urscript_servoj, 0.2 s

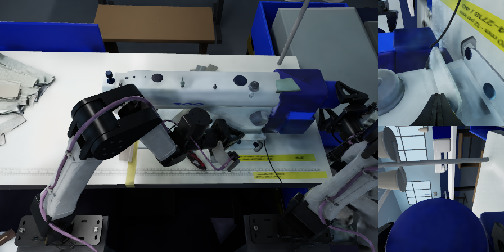R joints -47 103 20 79 -57 89, 329 -431 159, 98 18 -4, -5 3 -100, 88. L joints -56 129 54 57 17 95, 259 -183 62, 27 -91 -30, -9 28 -96, 0. Camera -134 -1 758, 52 -4 -85, -2 -100 4
servoj([-0.8209, 1.7941, 0.3408, 1.3742, -0.9989, 1.5460]) # right
rq_move(5) # right
servoj([-0.9744, 2.2566, 0.9474, 0.9924, 0.2911, 1.6611]) # left
rq_move(255) # left

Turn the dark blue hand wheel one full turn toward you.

servoj([-0.8158, 1.7843, 0.3371, 1.3722, -1.0099, 1.5322]) # right
rq_move(0) # right
servoj([-0.9753, 2.2510, 0.9459, 0.9563, 0.2905, 1.6595]) # left
